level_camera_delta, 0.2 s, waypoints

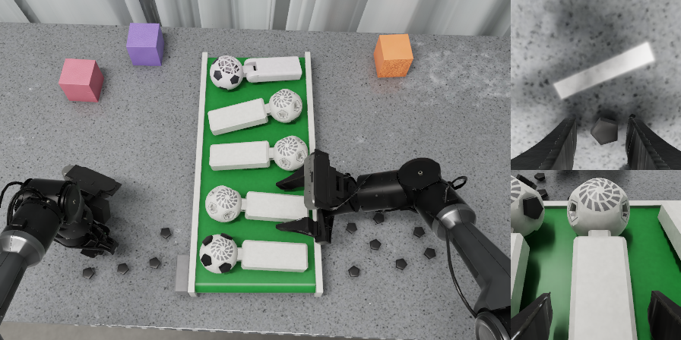R 43 780 299, -84 54 5, 4 -3 100, 68. L -294 831 251, 1 100 2, 91 0 -41, 38. Camera 850, -1 91 42, 100 1 0

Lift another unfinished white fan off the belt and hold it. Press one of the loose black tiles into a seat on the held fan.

R498512502497499499501 L500500500500500500499
